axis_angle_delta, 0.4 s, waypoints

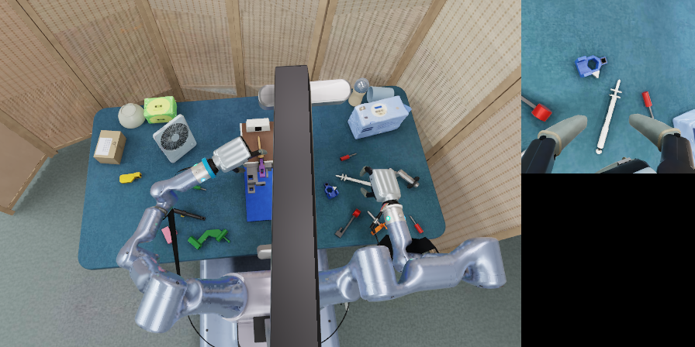R 331 -351 187, 36 33 -87, 93 -5 36, 39, tips 3 69 132, 5 130 140, -7 87 84, -25 86 81, -44 91 80. L 414 16 243, 12 -60 -79, 30 -74 61, 92, tips -1 41 137, -2 150 145, 11 83 87, 29 84 82, 48 90 80. Camera -38 22 1253, 37 -2 -93, -8 -100 -1

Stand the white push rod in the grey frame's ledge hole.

right position: 0.0 0.0 0.0; rotation: -0.02 -1.00 0.07 0.1; gripper: 4.4; thumb: 0.0 0.2 0.0; index: 0.0 0.0 0.0; ring: 0.0 0.0 0.0
left position: 0.3 2.3 1.7; rotation: 0.28 -0.33 0.90 0.3; gripper: 9.8; thumb: 0.0 0.1 0.0; index: 0.0 -0.1 0.0; middle: 0.0 0.0 0.0
